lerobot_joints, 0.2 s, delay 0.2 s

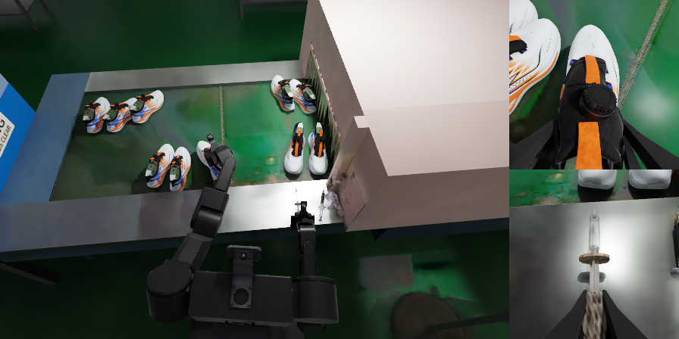R joints 0 6 0 -108 -8 2 56, 434 -211 30, 79 8 -61, 8 -100 -2, 15. L joints 55 6 -12 44 -6 47 -67, 670 206 105, 47 38 -79, 58 -81 -5, 60. Camera -133 -44 1274, 54 4 -84, 7 -100 0
{"right_j1.pos": 0.5, "right_j2.pos": 6.2, "right_j3.pos": -0.2, "right_j4.pos": -108.3, "right_j5.pos": -8.2, "right_j6.pos": 2.3, "right_j7.pos": 55.5, "right_grip.pos": 15, "left_j1.pos": 54.5, "left_j2.pos": 5.8, "left_j3.pos": -12.4, "left_j4.pos": 43.6, "left_j5.pos": -5.6, "left_j6.pos": 47.1, "left_j7.pos": -67.3, "left_grip.pos": 60}

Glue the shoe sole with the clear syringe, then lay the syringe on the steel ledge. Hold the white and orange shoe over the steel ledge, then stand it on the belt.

{"right_j1.pos": -2.9, "right_j2.pos": 9.8, "right_j3.pos": 1.5, "right_j4.pos": -112.0, "right_j5.pos": -14.5, "right_j6.pos": 8.0, "right_j7.pos": 59.5, "right_grip.pos": 0, "left_j1.pos": 47.3, "left_j2.pos": 0.1, "left_j3.pos": -21.5, "left_j4.pos": 69.3, "left_j5.pos": -4.6, "left_j6.pos": 40.6, "left_j7.pos": -80.0, "left_grip.pos": 19}
